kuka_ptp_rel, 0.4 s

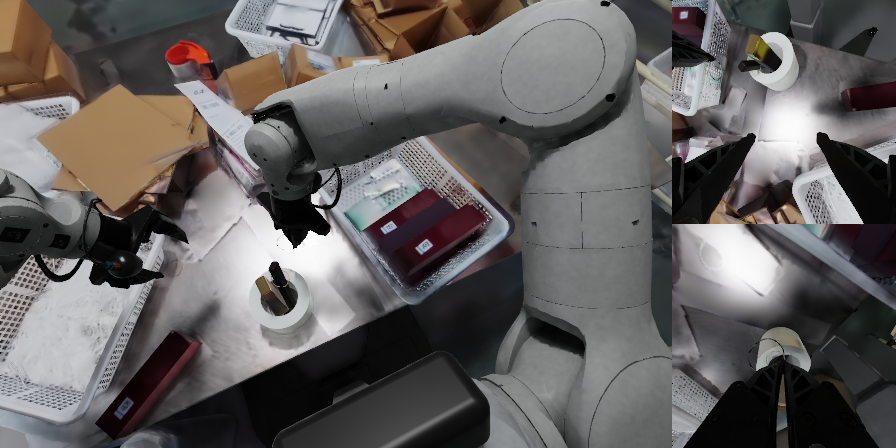R joints -148 76 133 -92 -121 -7 -59, 353 -12 178, -25 16 -96, -81 -57 11, 2. L joints 135 46 -114 -94 -21 -45 -44, 408 204 219, -6 -35 -93, -42 86 -30, 81. Camera 117 6 808, 36 -16 -92, -41 -91 0

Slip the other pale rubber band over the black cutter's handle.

R: PTP_REL {A1 -3.83, A2 1.83, A3 5.32, A4 2.39, A5 -2.62, A6 1.79, A7 -3.07}
R: GRIP(0.0)
L: GRIP(82.0)
